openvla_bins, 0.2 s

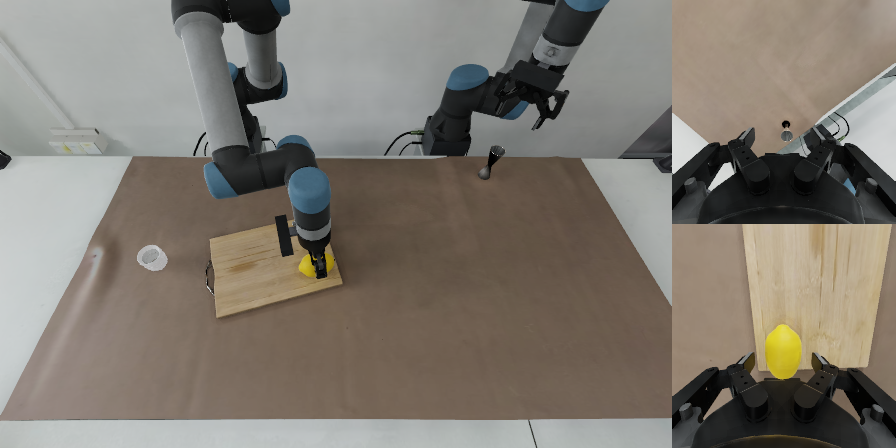R -50 91 819, -1 55 83, -24 -81 54, 85. L 448 -261 788, 1 55 83, -76 -54 37, 85. Camera 804, 1 -56 -83

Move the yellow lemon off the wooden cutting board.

128 134 136 128 128 128 255 128 128 128 128 128 128 255
